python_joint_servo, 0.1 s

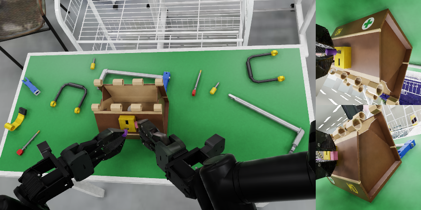R joints -91 -43 139 -127 158 -21 37, 424 3 154, 61 71 -35, -52 3 -85, 16. L joints 22 41 -20 -129 136 -2 23, 399 52 154, 67 -65 -36, 49 2 87, 13. Camera 157 -198 915, 40 19 -90, 10 -98 -16
right.servo_j([-1.582, -0.759, 2.417, -2.208, 2.764, -0.370, 0.646])
right.gripper.move(0.016)
left.servo_j([0.380, 0.707, -0.349, -2.260, 2.365, -0.040, 0.403])
left.gripper.move(0.013)

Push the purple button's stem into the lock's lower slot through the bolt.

right.gripper.move(0.000)
left.servo_j([0.364, 0.701, -0.355, -2.241, 2.368, -0.033, 0.401])
left.gripper.move(0.000)
